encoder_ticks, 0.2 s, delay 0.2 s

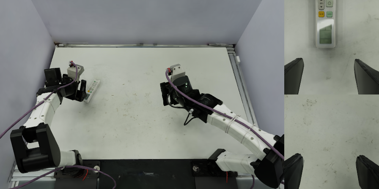R joints 41 70 56 -25 17 13, 290 -113 195, 77 27 -59, 33 -94 1, 60. L joints 11 79 52 -25 22 24, 342 323 119, 64 -26 -73, -37 -93 1, 62. Camera -159 13 945, 51 0 -86, -1 -100 -1
2512,2843,2684,1765,2240,2190,60,2168,2948,2640,1765,2301,2322,62

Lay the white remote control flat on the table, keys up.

2512,2843,2684,1765,2240,2190,60,2168,2952,2640,1770,2298,2317,62
